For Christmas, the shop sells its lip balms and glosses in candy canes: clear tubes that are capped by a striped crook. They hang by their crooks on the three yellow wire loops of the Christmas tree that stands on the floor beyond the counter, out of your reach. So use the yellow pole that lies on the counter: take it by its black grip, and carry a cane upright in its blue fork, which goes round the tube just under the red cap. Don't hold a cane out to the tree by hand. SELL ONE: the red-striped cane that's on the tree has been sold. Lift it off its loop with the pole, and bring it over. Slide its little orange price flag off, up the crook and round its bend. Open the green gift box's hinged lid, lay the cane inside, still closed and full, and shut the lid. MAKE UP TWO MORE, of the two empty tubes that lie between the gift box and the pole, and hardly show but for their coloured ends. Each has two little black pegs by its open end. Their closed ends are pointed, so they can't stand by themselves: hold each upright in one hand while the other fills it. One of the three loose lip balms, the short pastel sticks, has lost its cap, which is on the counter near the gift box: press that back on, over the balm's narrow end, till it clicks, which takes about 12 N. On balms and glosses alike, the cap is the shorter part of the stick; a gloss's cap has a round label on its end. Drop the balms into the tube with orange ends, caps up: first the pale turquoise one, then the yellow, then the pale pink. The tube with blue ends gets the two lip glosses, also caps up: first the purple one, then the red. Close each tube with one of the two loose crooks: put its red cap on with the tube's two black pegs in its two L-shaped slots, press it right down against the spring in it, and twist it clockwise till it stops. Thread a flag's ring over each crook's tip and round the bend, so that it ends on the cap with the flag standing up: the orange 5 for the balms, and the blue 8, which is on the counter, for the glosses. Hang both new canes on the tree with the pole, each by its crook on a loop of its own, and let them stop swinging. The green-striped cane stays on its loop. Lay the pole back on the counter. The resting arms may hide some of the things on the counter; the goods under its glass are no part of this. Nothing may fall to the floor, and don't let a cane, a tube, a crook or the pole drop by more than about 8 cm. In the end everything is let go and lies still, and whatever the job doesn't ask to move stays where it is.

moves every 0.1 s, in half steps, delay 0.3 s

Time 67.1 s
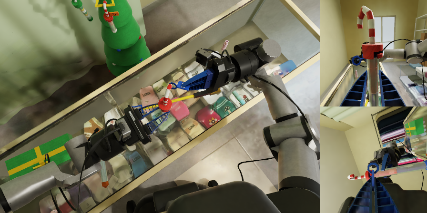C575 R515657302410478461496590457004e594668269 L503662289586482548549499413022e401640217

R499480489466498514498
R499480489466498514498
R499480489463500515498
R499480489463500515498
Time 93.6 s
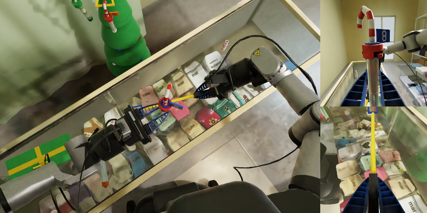C575 R536726318429567480474501597016e605651274 L503662289586482548549499413022e401640217

R510402476502518501490
R511404468502522501490
R514404465502526501490
R512404464502526501490
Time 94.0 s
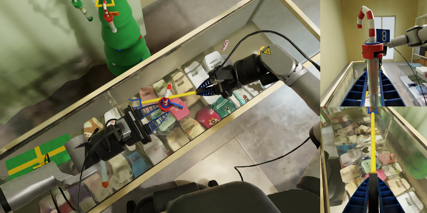C575 R536708316427567488485501599016e616640268 L503662289586482548549499413022e401640217

R513406462501526498490
R514408465501526498490
R512424470503520499490
R510440476503518499490
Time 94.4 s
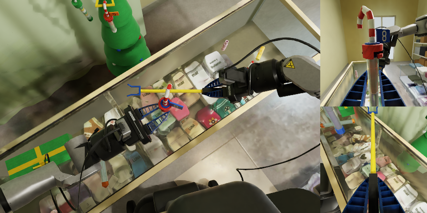C575 R539689310426567504506501600016e628622257 L503662289586482548549499413022e401640217

R505468485501510498490
R504490495
hold
hold
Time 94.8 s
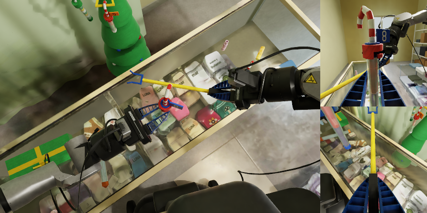C575 R540676305427567514519500598016e631607247 L503662289586482548549499413022e401640217

hold
hold
hold
hold
hold
